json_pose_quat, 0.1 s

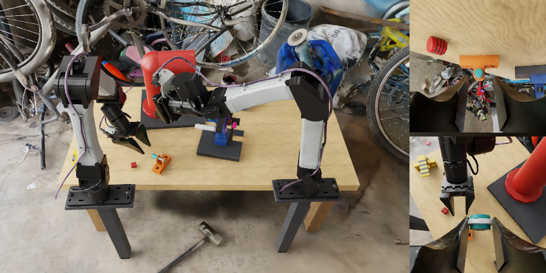R 207 134 640, 56 73 -38, 81 -58 7, 33. L 202 212 458, -26 -41 -88, 85 -53 0, 36. Camera -578 26 1402, 66 -3 -75, -4 -100 0
{"right": {"position": [0.207, 0.134, 0.640], "rotation": [0.226, -0.730, -0.398, -0.507], "gripper": 0.033}, "left": {"position": [0.202, 0.212, 0.458], "rotation": [0.121, 0.846, 0.471, -0.218], "gripper": 0.036}}

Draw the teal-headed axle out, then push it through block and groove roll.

{"right": {"position": [0.174, 0.167, 0.598], "rotation": [0.316, -0.688, -0.359, -0.546], "gripper": 0.000}, "left": {"position": [0.195, 0.207, 0.462], "rotation": [0.131, 0.842, 0.472, -0.228]}}
